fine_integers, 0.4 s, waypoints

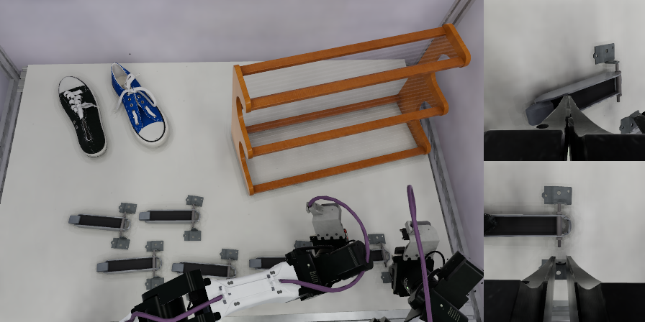R 163 -380 68, 67 -1 -74, 2 -100 2, 14. L 207 -284 32, 55 -50 -67, -11 -84 53, 0. Camera 7 2 1003, 41 -5 -91, -4 -100 4
16330,-38017,6789,29177,402,11187,1417,20685,-28352,3231,24452,887,7868,0

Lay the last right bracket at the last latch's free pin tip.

16521,-38226,5189,29042,1022,11409,0,20503,-27913,2432,24759,665,7750,0
